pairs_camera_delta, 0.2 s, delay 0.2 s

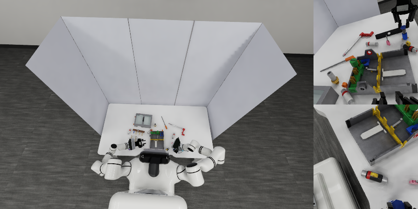R 180 440 1404, -31 34 89, 47 -76 45, 24. L -126 377 1416, 76 0 65, 17 97 -20, 24. Camera 1504, 1 -50 -87

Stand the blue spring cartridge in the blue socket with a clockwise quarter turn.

R: position x=-1 y=-31 z=-42 rotation rx=+0.2 ry=+0.1 rz=+0.1 grip=-12 | L: position x=+0 y=+0 z=+0 grip=-1
